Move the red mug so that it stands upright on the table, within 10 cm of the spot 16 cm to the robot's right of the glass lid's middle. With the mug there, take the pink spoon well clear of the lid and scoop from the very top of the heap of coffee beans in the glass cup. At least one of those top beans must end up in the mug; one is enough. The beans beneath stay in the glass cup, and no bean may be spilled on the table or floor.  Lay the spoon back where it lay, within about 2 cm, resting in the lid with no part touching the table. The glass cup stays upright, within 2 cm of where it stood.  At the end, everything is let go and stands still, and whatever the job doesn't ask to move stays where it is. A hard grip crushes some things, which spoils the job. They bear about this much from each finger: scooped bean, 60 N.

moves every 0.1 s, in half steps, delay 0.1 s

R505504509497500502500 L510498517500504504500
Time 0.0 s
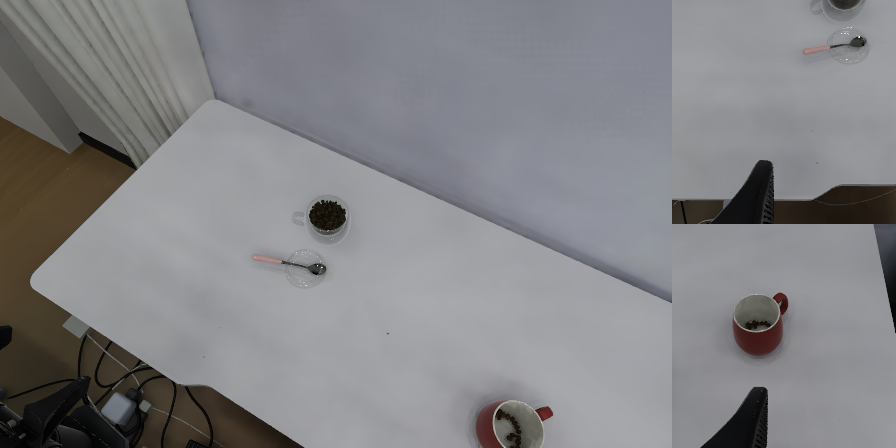C560 R565615202537563569589498454100 L428615275536566566589498454100

R507506517493498504500 L517496534501508506500
R512510525490496506500 L531498556501514511495
R514510533490496506500 L542500571503518514495
R515510535490496506500 L547500579504518516500
R512506525495498503500 L534500557504514511500
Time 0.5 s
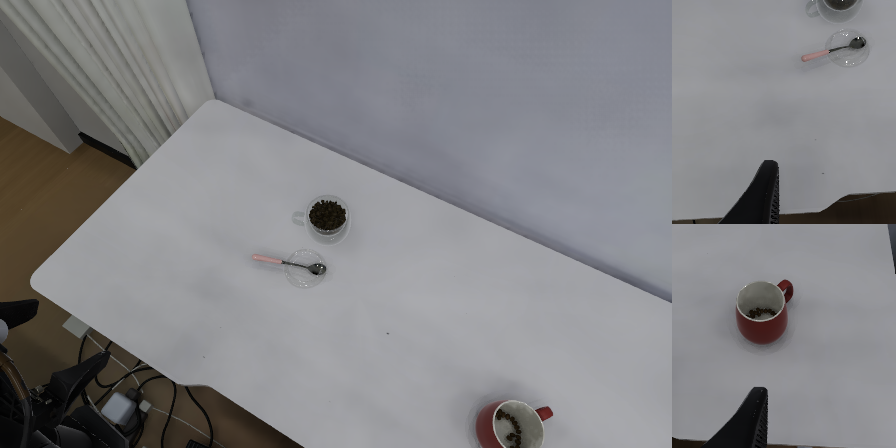C560 R566617206533568565590499456100 L433615283537568563585503447096

R514508529493498504500 L537504553504514511500
R515512535490498506500 L544510558505514513500
R519516542488496507500 L554516568504516516500
R514512533491498505500 L543512552504514511500
R513516536490496503500 L544516551506516510493
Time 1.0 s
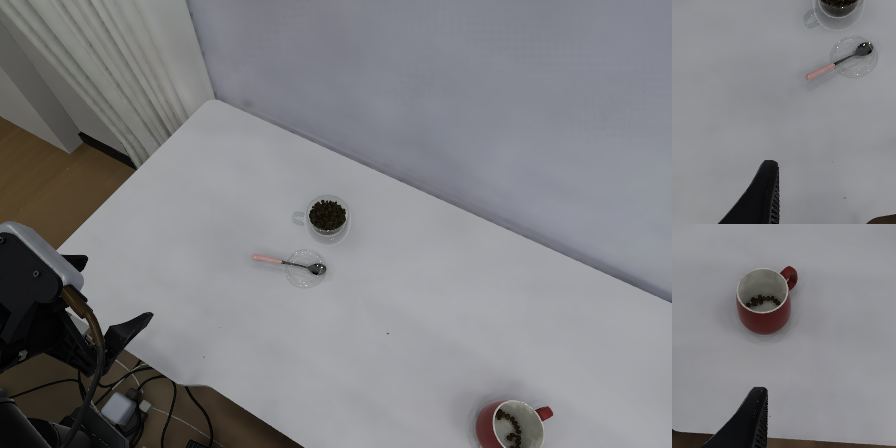C560 R569620211529575560590499457100 L441616295536571561579512439096

R512520542487496505500 L548522553506516510493
R514526549485496506500 L558528559507516512500
R514518538490498503500 L544520546505512509500
R514518538492498502500 L544524546507514508500
R512522542490498503500 L548532549509516509500
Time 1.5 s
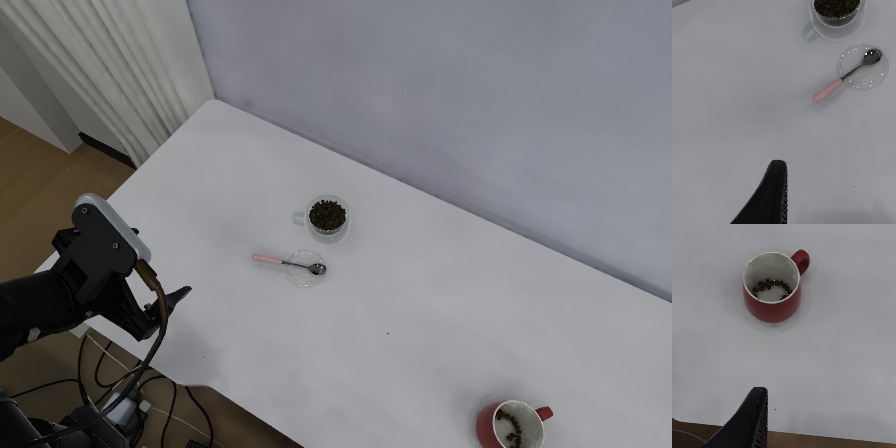C560 R570625219523581553592500460100 L449621305535573559570521432089

R513528548487498505500 L555538557510518510500
R511518540493498504500 L542528543508514507500
R512518542493498504500 L541534541507518505492
R511520549493496504500 L543542545507520505492
R511526556490496503500 L547550551511524508500
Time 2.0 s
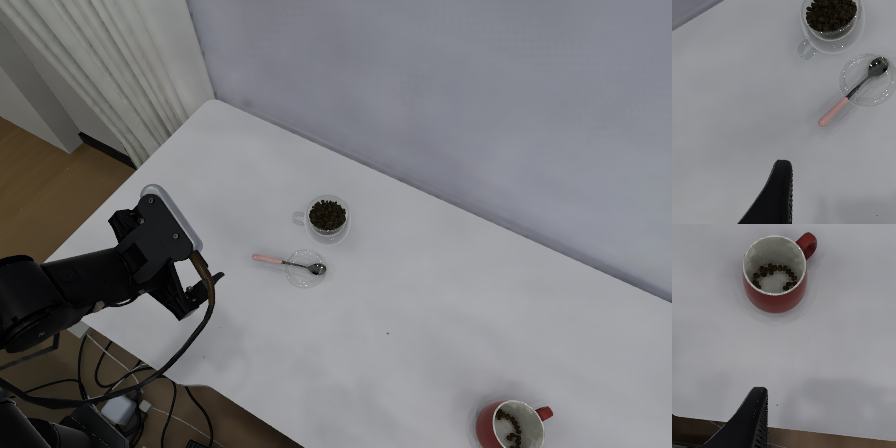C560 R572631225519587545592500462100 L458629314537573558560529425083

R508516543494496501500 L535536538507516505500
R508520546495496503500 L529540536508520502500
R508528551490498503500 L528550542508526502500
R507532553490496503500 L528554542508528502500
R508538560490498503500 L524562535505534502492
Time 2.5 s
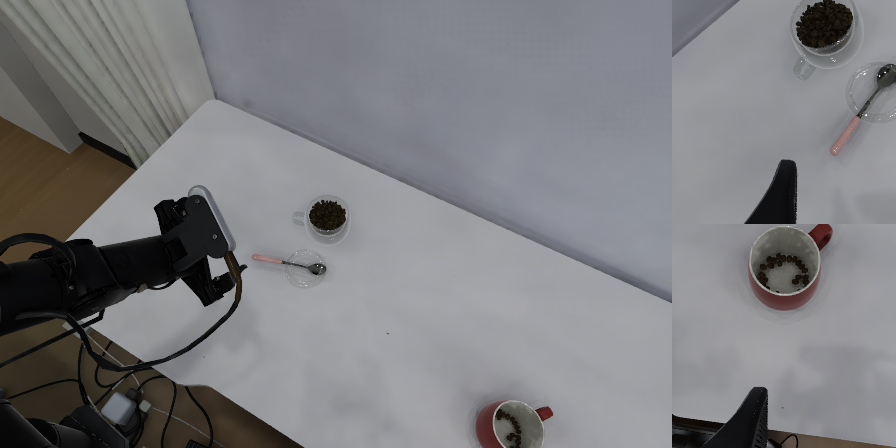C560 R573638233514592537593500464100 L464640323541572555547535419082

R508544564489496504500 L520566535506540499492
R508532555492498502500 L515548531505532497500
R508536555492496502500 L512546530507536496500
R506546561490496503500 L508552530507538496500
R505536550492496502500 L505540525504530495500
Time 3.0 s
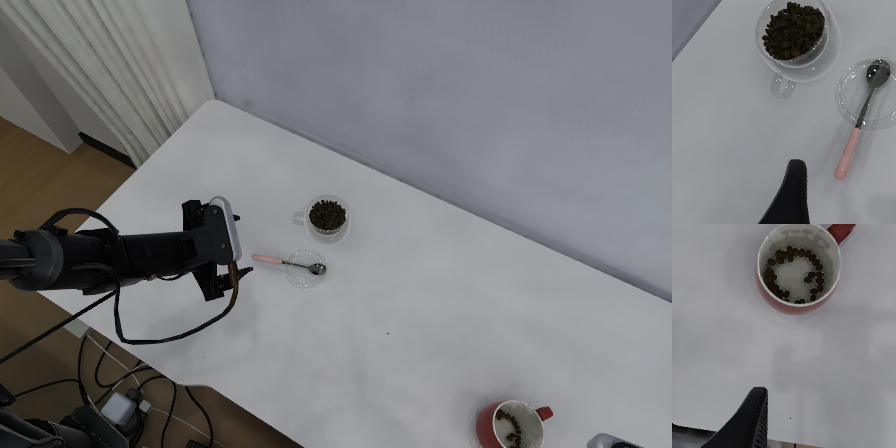C560 R573648243510596527594500466100 L466654329553572545526537411074

R505540554492498502500 L502544524506534494493
R505546559490498503500 L499550526505536493493
R504538548492498502500 L498540522506530494500
R502542549492496502500 L496546521506534494500
R503544551492498502500 L494550522505534493500
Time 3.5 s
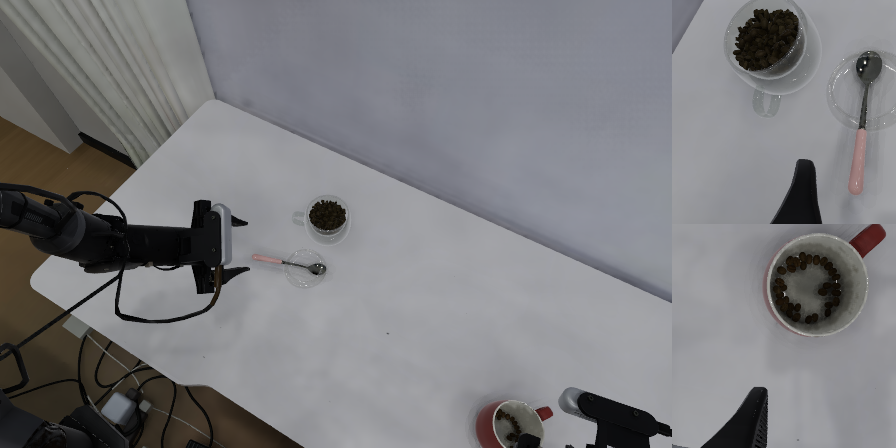C560 R574657252507598519595500467100 L464665333563570533506538408068

R502538545494498501500 L495542519505530493500
R503530537496498500500 L493538513504526495493
R501524531 L494534510504522495493
R502522529497498499500 L493532508504522495500
R502518524 L495528507503518494500
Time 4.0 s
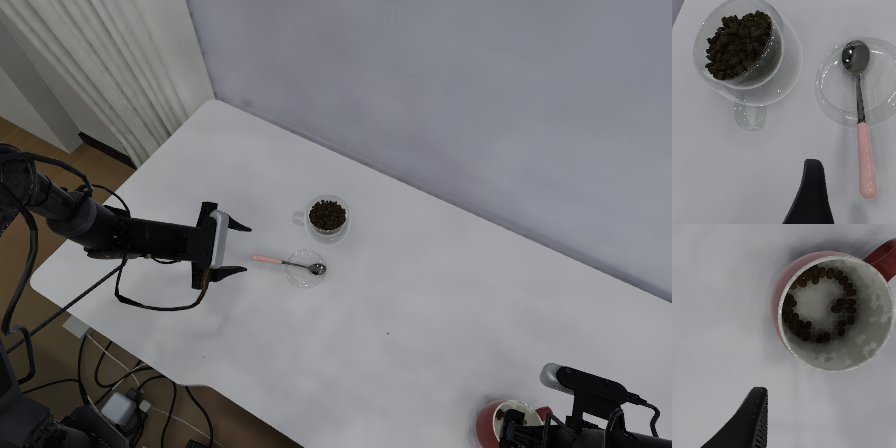C560 R574665258505599514595500469100 L463674336571567522490541409061

R503514521498498501500 L496522505502516495500
R502510515 L497514504503510496500
R502510515 L497512504503508496500
R501512513497500499500 L497514504503508496500
R500514516 L497514504501510497500
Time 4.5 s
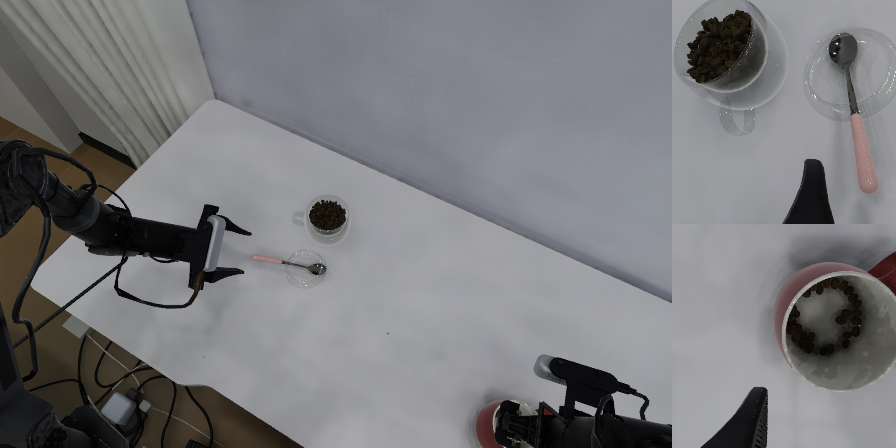C560 R574667261505599512595499469100 L461679337574566517483542411061

R500514516498500501500 L497514504501510497500
R500510512 L499512503500508496500
R500506509 L501506502
R501502506
R501502506
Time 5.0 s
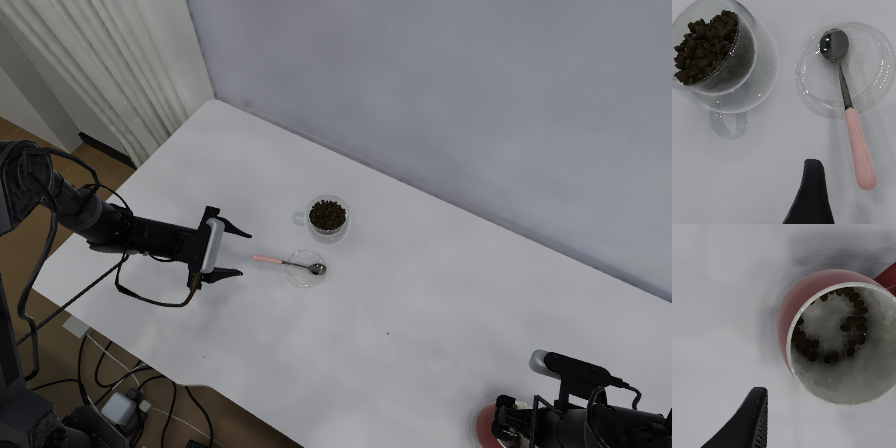C560 R574669263504599511595499469100 L461681338575565513478543412061

R500502504
R500502504
hold
hold
hold
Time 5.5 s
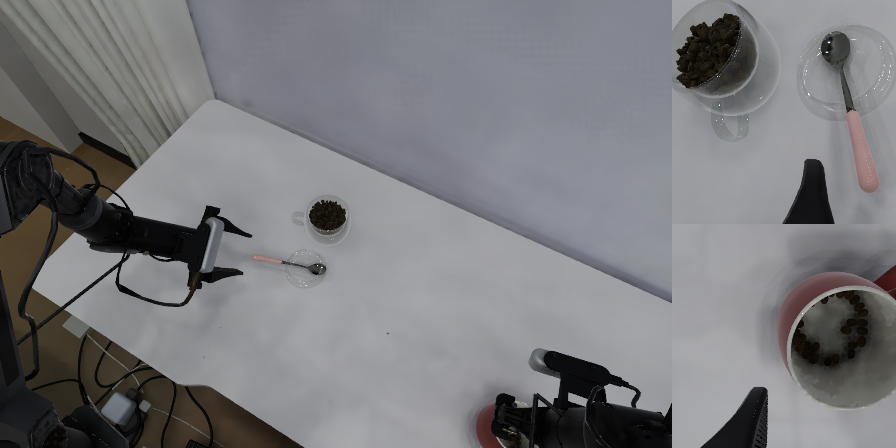C560 R574670263504599511595499469100 L461681338576564513478543412061

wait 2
R500512500 L505512504500498500493
R498526501 L511520508500498500493
R500550504 L524538514501498502485
R500568504500498500500 L536550519503498501488
R501572506 L539552517503498501487
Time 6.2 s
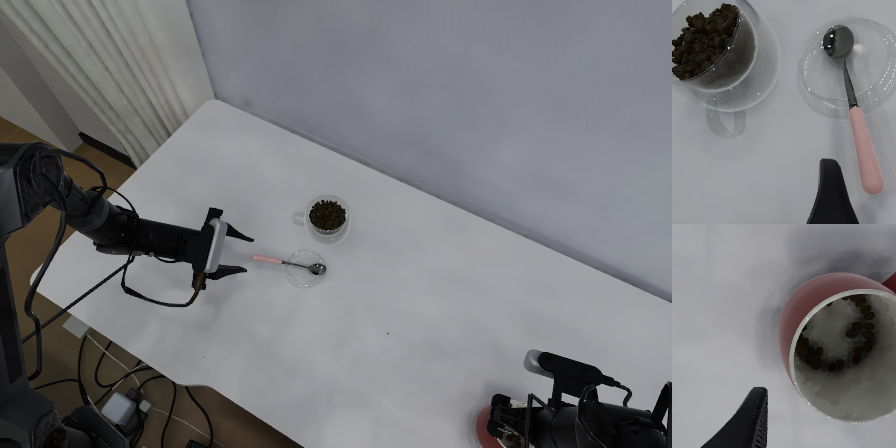C560 R574675264504599510595500469100 L463685339576564513480542412046

R503570505 L537550516502498503492
R504560507 L530542513502498503493
R505552509 L528538509
R506536510 L522528506
R506522510 L516522505
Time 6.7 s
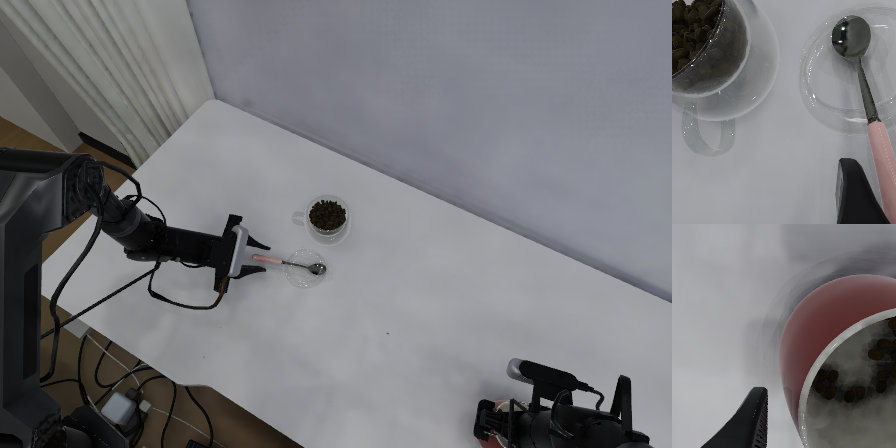C560 R574689264503600509595500470100 L469694341576563514481542411033

R505510509 L511514503502502503493
R504502507 L506508503502502503493
R503500505 L503506501
R505500504 L502504499
R505500504 L503504498
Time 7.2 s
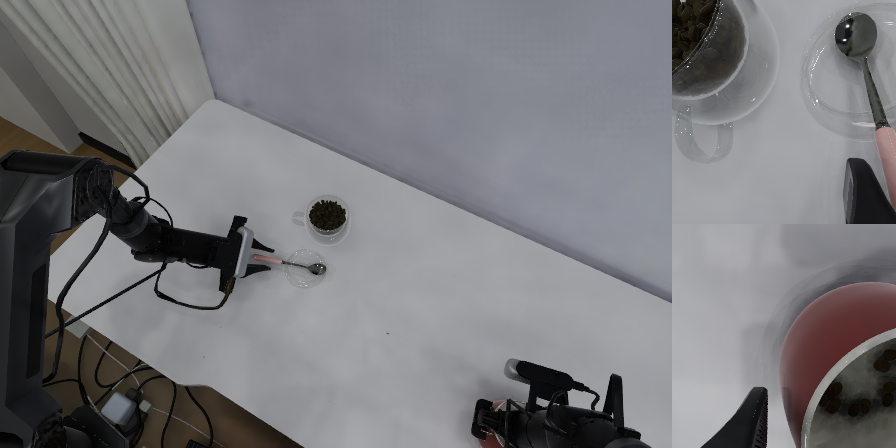C560 R574691264503600509595500470100 L471696342576563514481543412027

R505500504 L502504499
R504500503502500499470 L502504499501500502473
R503498501502500499470 L502502499501500502473
R500500500502502499482 L502500499501500502488
R500500500502502499481 L500500500500500500490
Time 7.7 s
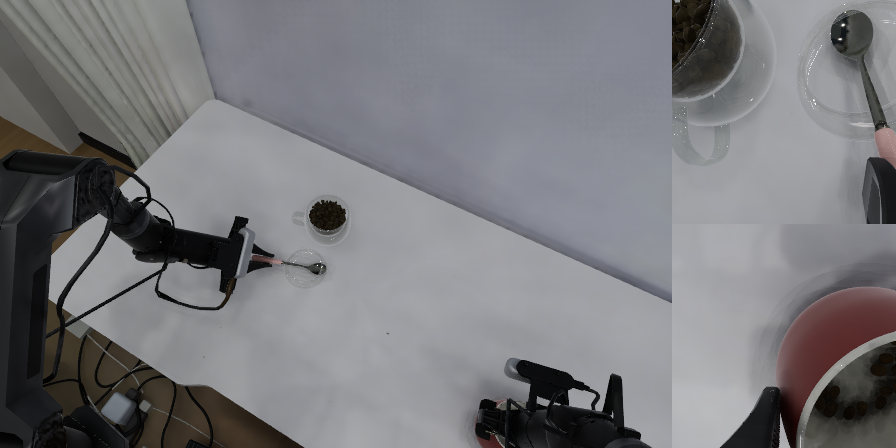C560 R574691265504599510595499470089 L471696342575564514480543412010

R500500500502500499481 L500500500500500500490
R500500500 L500502500500500500490
R500488500 L499502498
R500480500 L499500498
R500474500 L499500498
